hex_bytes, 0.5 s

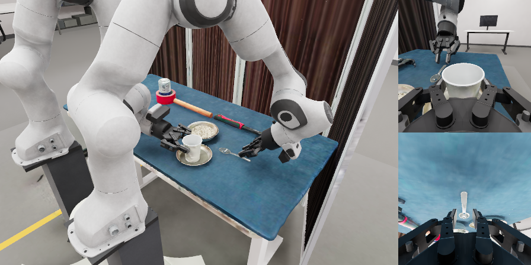R 171 600 776, -60 71 37, -53 -1 -85, 31. L -31 576 784, 87 23 -44, -45 0 -89, 63. Camera 640, 0 55 83, 100 0 0

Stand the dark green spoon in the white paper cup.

871801825800800800A2B800800800800800800B9D
